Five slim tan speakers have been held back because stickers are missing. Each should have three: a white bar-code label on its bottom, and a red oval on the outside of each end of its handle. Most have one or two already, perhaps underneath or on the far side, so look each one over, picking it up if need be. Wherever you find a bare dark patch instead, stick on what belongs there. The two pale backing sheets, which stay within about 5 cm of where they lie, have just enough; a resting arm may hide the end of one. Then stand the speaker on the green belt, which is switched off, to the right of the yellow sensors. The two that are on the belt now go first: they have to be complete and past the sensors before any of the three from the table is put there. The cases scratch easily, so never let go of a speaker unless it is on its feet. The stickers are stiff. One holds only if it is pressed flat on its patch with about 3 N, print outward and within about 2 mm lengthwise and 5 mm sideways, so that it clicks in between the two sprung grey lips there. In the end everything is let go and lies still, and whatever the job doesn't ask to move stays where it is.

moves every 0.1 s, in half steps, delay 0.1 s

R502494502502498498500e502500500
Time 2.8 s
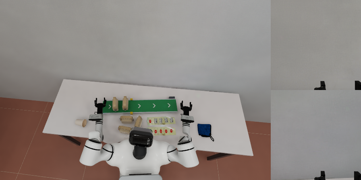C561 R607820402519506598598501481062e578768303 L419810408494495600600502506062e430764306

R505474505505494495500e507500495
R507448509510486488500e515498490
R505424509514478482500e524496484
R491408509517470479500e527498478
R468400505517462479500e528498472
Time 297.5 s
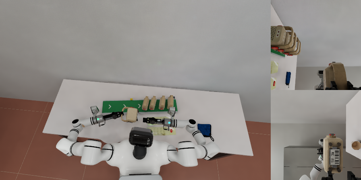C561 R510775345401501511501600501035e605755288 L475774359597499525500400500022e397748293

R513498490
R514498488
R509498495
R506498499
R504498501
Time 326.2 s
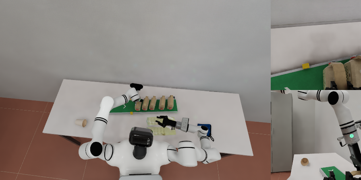C561 R535789352406508532532498595026e603756283 L502814402508594534598499479022e454715347

hold
L500502500
L500504500
L500504498500500498521
L500504498500500498521
L496502499500500500518
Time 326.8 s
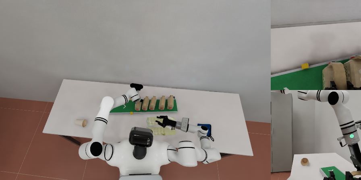C561 R535789352406508532532498595026e603756283 L503815402509594534598498479038e454715347

L494500503
L496498503
hold
hold
L497486496
L497472490
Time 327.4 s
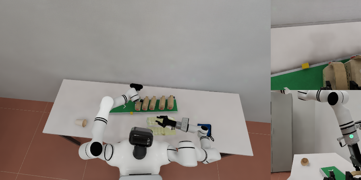C561 R535789352406508532532498595026e603756283 L502814401508594533598499479042e452713347

L495440482
L494414473
L495404466
L494408460
L497432468
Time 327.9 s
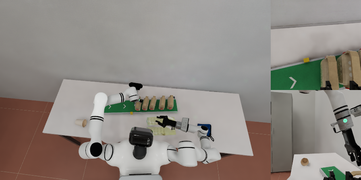C561 R535789352406508532532498595026e603756283 L501798393508594533598499479042e447703349

L499454480
L499478490
L501490496
hold
hold
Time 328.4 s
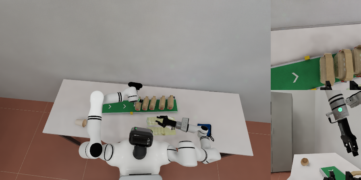C561 R535789352406508532532498595026e603756283 L501790390508594534598499479042e444696348

hold
hold
hold
hold
hold
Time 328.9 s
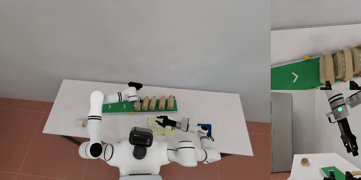C561 R535789352406508532532498595026e603756283 L501790390508594534598499479042e444696348

hold
hold
hold
hold
hold
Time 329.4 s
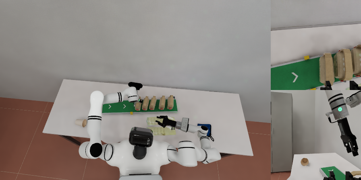C561 R535789352406508532532498595026e603756283 L501790390508594534598499479042e444696348

hold
hold
hold
hold
hold
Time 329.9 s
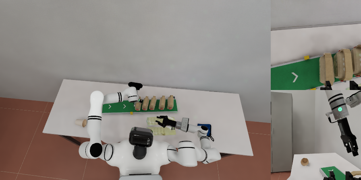C561 R535789352406508532532498595026e603756283 L501790390508594534598499479042e444696348

done
